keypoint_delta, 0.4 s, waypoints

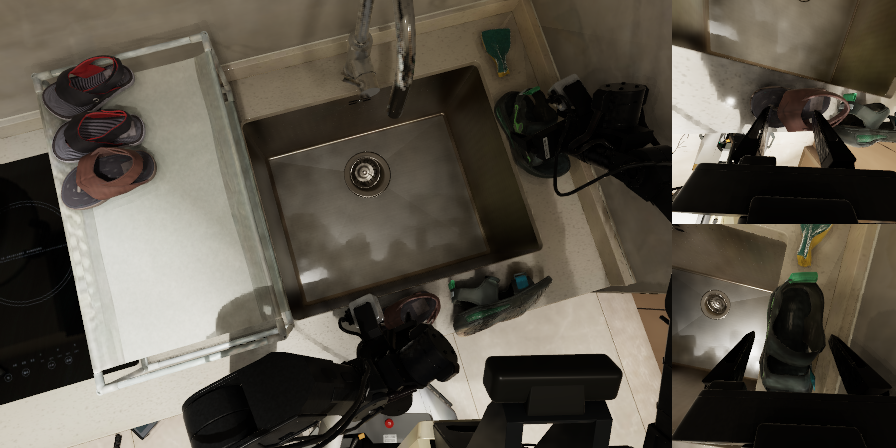R 400 783 302, -23 80 56, 89 -5 45, 94. L 126 795 -59, 17 89 43, 84 -36 41, 51. Camera 1054, 3 99 15, 100 -3 0

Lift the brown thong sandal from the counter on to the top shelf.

R500506503496500496504500500 L500506502497502497503498503
